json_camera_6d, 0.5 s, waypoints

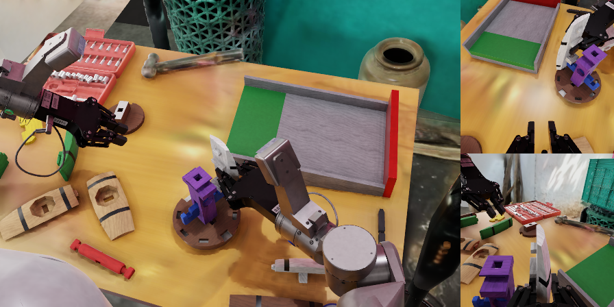R -5 27 768, -64 -44 63, 75 -55 37, 19. L -186 -33 781, 79 33 52, 9 78 -62, 18. Camera 725, -8 -62 -78
{"right": {"position": [-0.005, 0.027, 0.768], "rotation": [-0.189, -0.707, -0.681, 0.747, -0.554, 0.367], "gripper": 0.019}, "left": {"position": [-0.186, -0.033, 0.781], "rotation": [0.607, -0.537, -0.586, 0.087, 0.778, -0.623], "gripper": 0.018}}

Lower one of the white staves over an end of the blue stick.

{"right": {"position": [-0.004, 0.032, 0.773], "rotation": [-0.190, -0.709, -0.679, 0.747, -0.553, 0.369], "gripper": 0.000}, "left": {"position": [-0.186, -0.032, 0.781], "rotation": [0.608, -0.537, -0.585, 0.087, 0.778, -0.622], "gripper": 0.018}}
